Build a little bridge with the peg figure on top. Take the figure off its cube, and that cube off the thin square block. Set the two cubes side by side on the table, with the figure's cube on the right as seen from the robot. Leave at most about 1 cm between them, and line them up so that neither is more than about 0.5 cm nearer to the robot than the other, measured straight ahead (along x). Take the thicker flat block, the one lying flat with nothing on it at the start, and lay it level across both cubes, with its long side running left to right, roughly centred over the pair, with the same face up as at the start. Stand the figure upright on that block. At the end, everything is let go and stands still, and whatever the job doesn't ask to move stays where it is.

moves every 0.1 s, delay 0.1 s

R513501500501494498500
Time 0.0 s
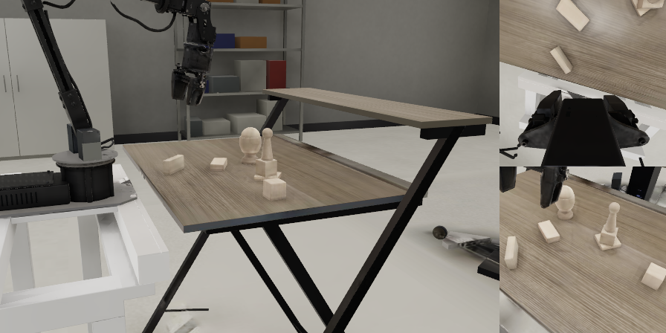C514 R471525479482598500440489579052

R527503501502487495500
R541506501502477494500
R551509498502470493500
R557511497502466493500
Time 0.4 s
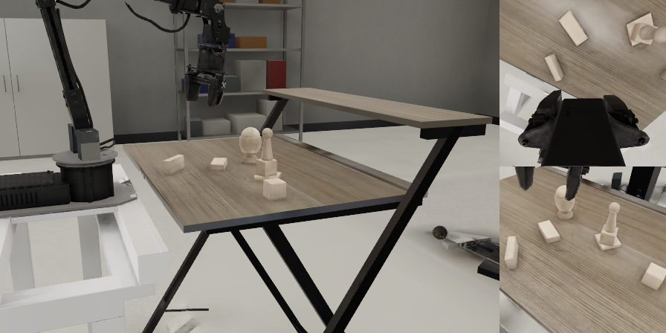C514 R484526480489599500416490554052

R560512497502464493500
R555513498501468493500
R549514498500472494500
R532512498501482496500
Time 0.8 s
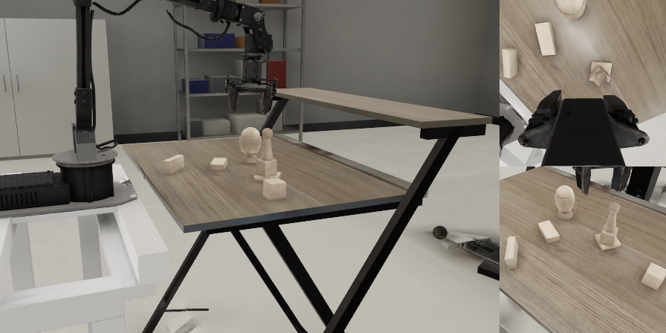C514 R506531481499600500400499506052

R518510498500492498500
R504511497499496501500
R496513497499498503500
R495508499
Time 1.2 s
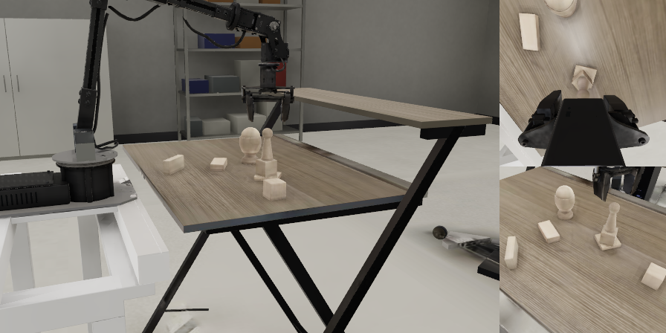C514 R510534480499600500400499499052

R497503501
hold
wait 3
R501507498500500499500
R502513496500501499500
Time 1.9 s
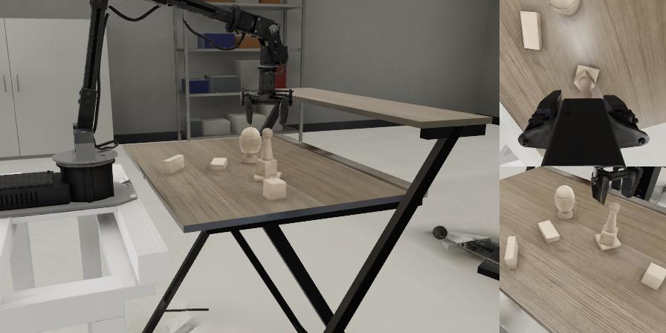C514 R510536480499600500400499499052

R501518497500501499500
R501519498
R501515498
R501511498
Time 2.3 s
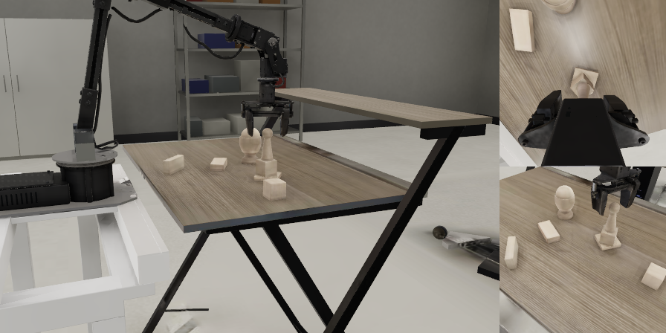C514 R510542480500600501400500499052

R500505500499500500460
R499501502499500500460
R499500501500500500462
R500500500500500500481
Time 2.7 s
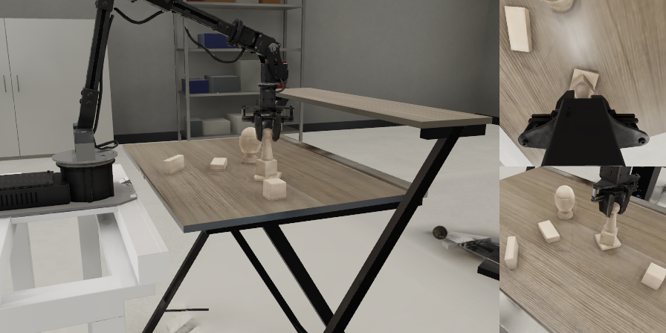C514 R510543480500600500400500499019

R500500499499500501482
R500500500500500500482
R502490498500500499482
R504480497500500498490
R513484490500499500490
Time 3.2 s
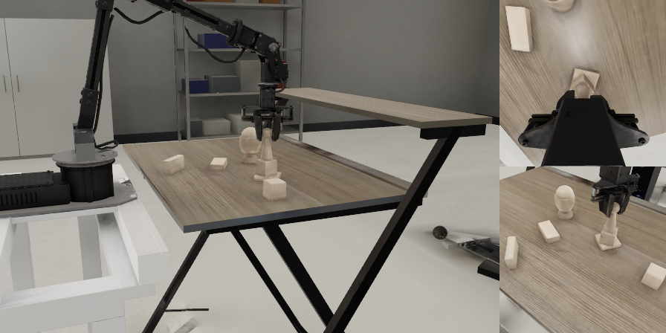C514 R510542480499600500400499499019

R522491483500500501490
R530500474
R535507469
R535513470499500500490
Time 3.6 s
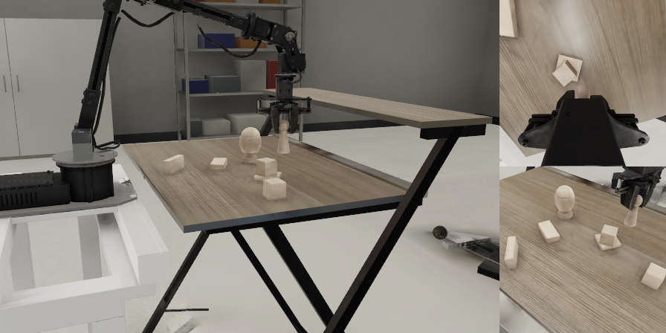C514 R522539472500600500400500498019

R534517472
R525519482500501498490
R518520489500501496490
R506518495500500499490
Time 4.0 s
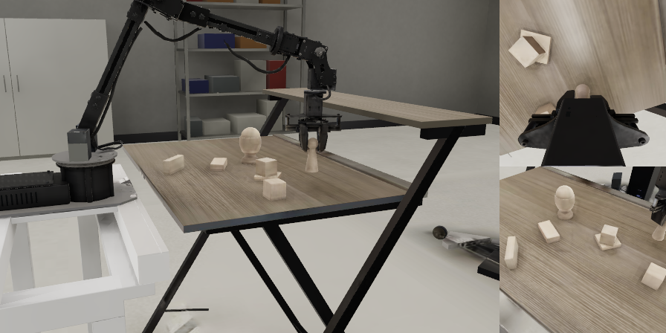C514 R532547464502600500400502500019

R495517497499499503490
R495508500
R498501503
R500500502
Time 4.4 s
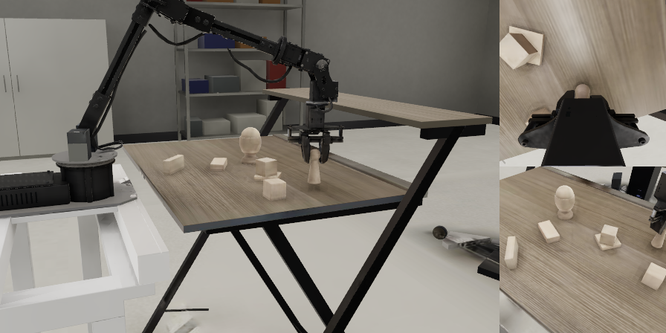C514 R531550464500600500400500499019

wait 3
R500504497
R501509495
R501509496
R500509498
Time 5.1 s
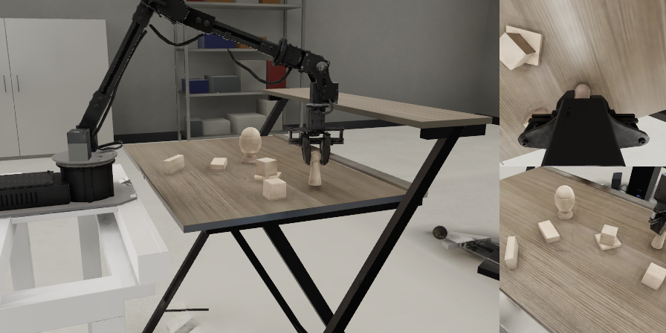C514 R531552464500600500400500499019

R500503501
R499499503
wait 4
R500500499500500500517
R500499499500500500517
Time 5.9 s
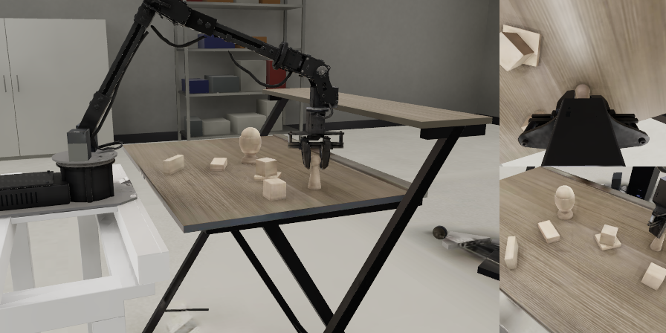C514 R532553464500600500400500499027

R500499500500500500513
hold
hold
hold
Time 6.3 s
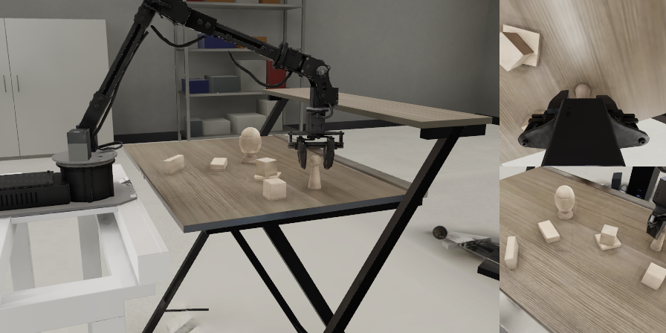C514 R532553464500600500400500499034

R502488498500500499518
R503476496500500498518
R501472501500498498510
R501467507500497497500
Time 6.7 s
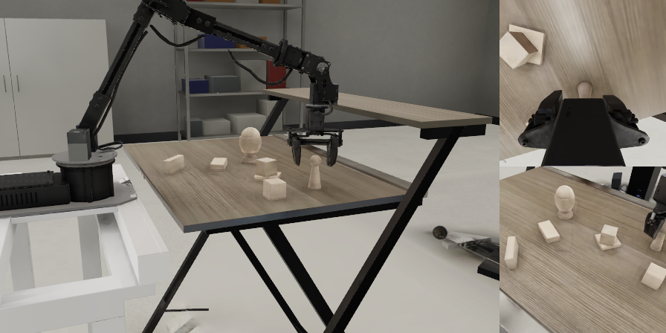C514 R531546463500600499400500498051

R486475514500488500500
R472483520500480503500
R466490528500472500500
R467497532501467497500
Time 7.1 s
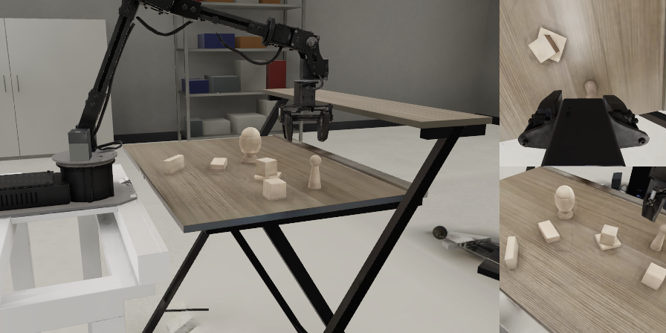C514 R523540469499600499404499473051

R468505529501468497500
R467511526501471498500
R476520518500481501500
R486525510499490502500
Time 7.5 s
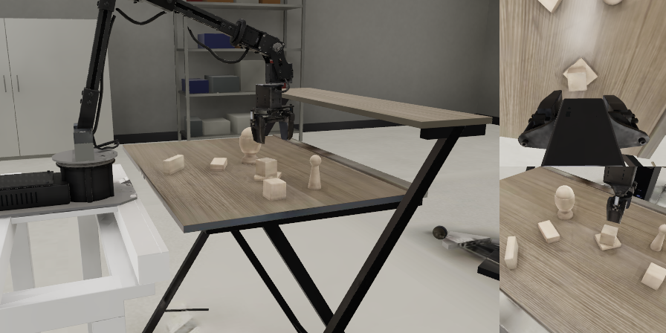C514 R511545480502600500422501438051

R494520504500496501500
R497515501
R500507499500501501500
R501501498500502501500
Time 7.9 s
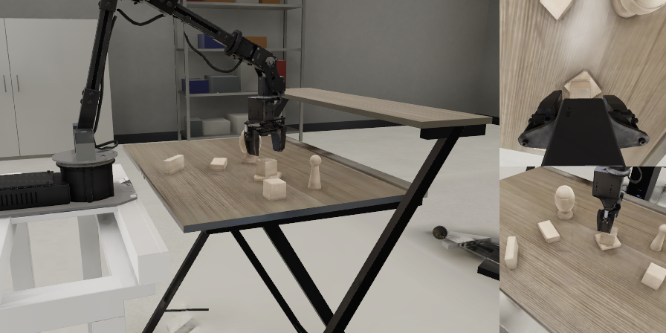C514 R510550480502600500423501436051

hold
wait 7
R500506500
R500512499
R501516498500501499500
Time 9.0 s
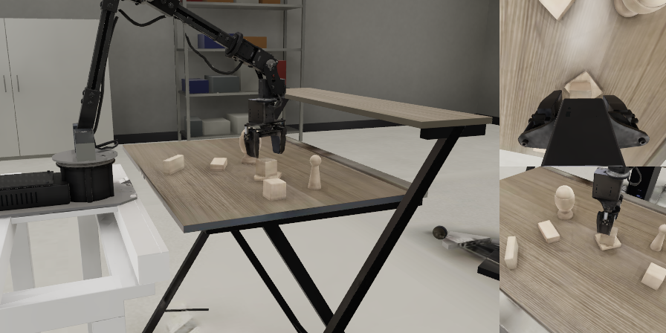C514 R510551481502600500423501436051

R500518497
R500515498500501501500
R500512499
R500506500500501500460
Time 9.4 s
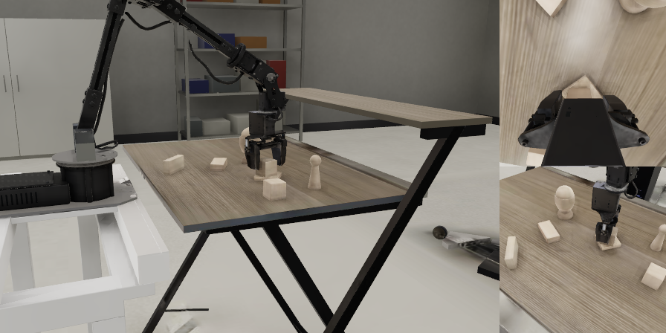C514 R510557481502600500423501436051

R499500500500500500460
R499499500500500500463
R499500500500500500472
R499500499500500500472
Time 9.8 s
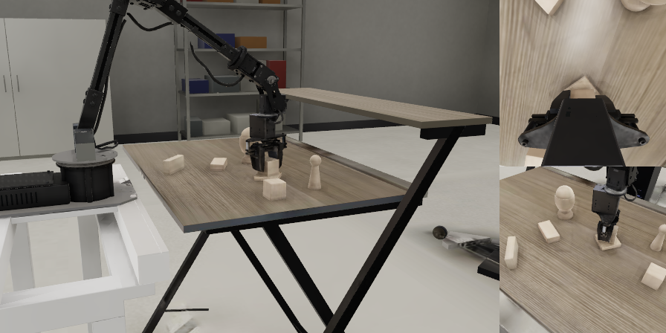C514 R510558481501600500423501436029

R499500499499500500472
hold
R502486498500500499490
R506471496501500498490
R506466484501502498490
R507464473501505497490
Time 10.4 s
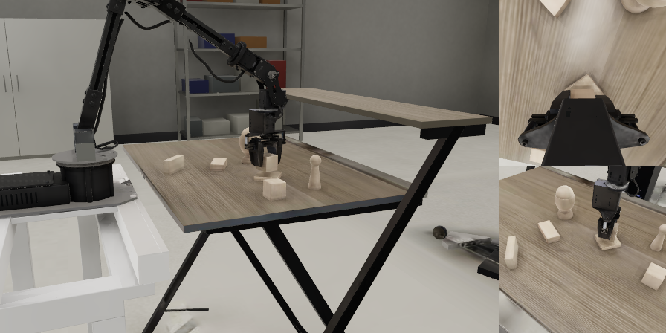C514 R511550477501600500422501437029

R503481456500509500490
R501495447499510502490
R506500441499512502490
R511500441500512501490
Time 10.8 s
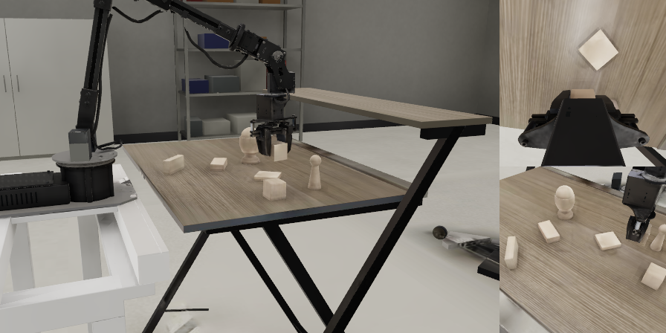C514 R513547459501600499415500447029

R513502446500511498490
R514504452499510496490
R504517470500506499490
R496529484500503502490
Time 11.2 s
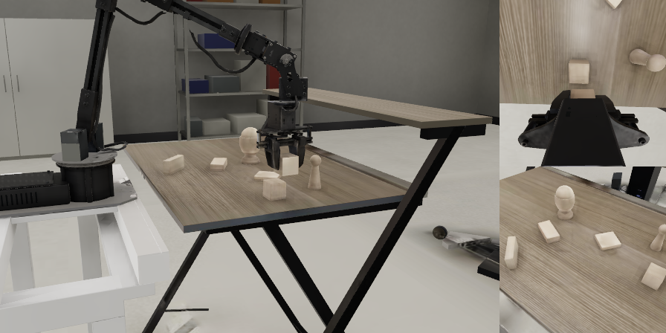C514 R518550439503600499408502460029

R495527494
R496522499
R499509501
R500501503
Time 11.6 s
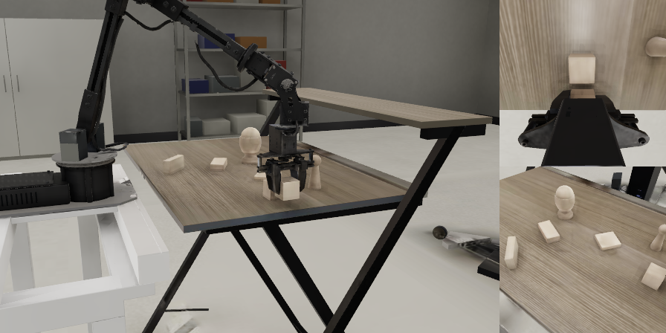C514 R517557439501600499408501460029

R500499502
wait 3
R499499505500500499490
R497499511500500498490
R496505510500501499490
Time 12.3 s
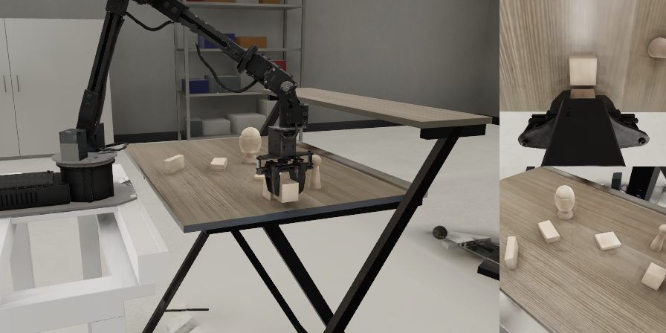C514 R516558440500600499408500461029

R496510508500500501490
R498508504
R499505501
R499502499
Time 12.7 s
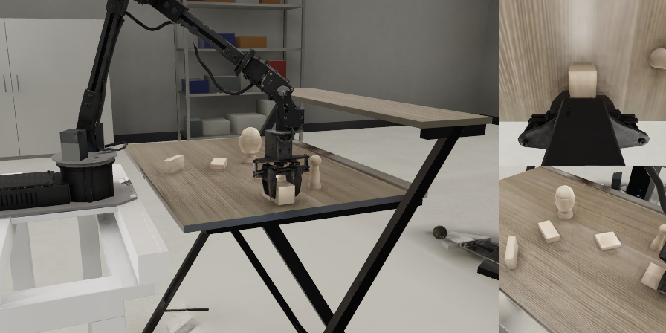C514 R515559442501600499408501461029

R500500498
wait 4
R500500500500500501517
R500500499500500500517
R500500500500500500514
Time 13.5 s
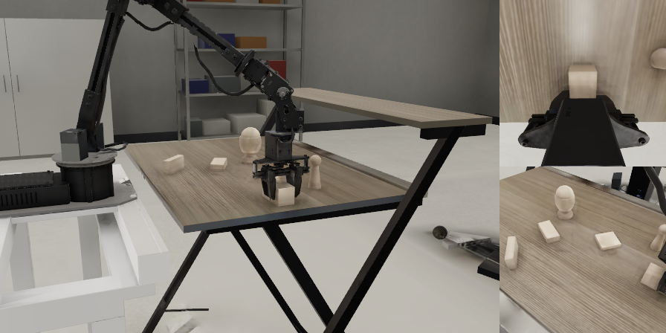C514 R515560442501600499408500461044

hold
hold
hold
R503488501500500499508
R506475503500499497508
